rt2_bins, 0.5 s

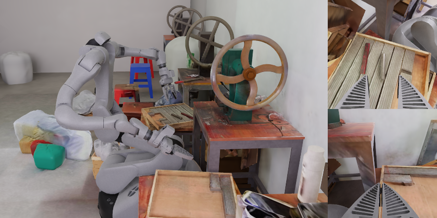R 517 -312 119, 86 8 -50, 9 -100 -1, 4. L 357 491 174, 30 -30 -90, -70 -71 0, 71. Camera 527 -1768 915, -9 93 -34, 99 10 0

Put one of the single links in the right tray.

0 123 91 108 128 127 122 253 128 128 128 128 128 128 103
